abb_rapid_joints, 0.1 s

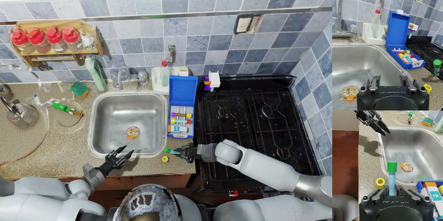R joints 23 10 -82 136 50 -23 -21, 302 -69 80, 22 70 -68, 97 -18 13, 16. L joints 97 29 7 -142 -77 -45 -14, 323 153 96, 70 -60 -38, -55 -80 24, 48. Camera 21 -42 1143, 43 1 -90, -3 -100 -2
T_ROB_R: MoveAbsJ [23.3,10.0,-82.2,136.1,50.3,-23.1,-21.5], vmax, fine, tool0;
T_ROB_R: g_MoveTo 15.6;
T_ROB_L: MoveAbsJ [97.2,28.9,7.4,-141.8,-76.6,-44.8,-13.8], vmax, fine, tool0;
T_ROB_L: g_MoveTo 47.9;

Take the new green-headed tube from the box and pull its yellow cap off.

T_ROB_R: MoveAbsJ [26.6,14.0,-80.3,135.1,50.8,-29.9,-25.0], vmax, fine, tool0;
T_ROB_R: g_MoveTo 0.0;
T_ROB_L: MoveAbsJ [91.1,31.0,10.4,-141.9,-88.0,-43.2,-7.8], vmax, fine, tool0;
T_ROB_L: g_MoveTo 47.7;
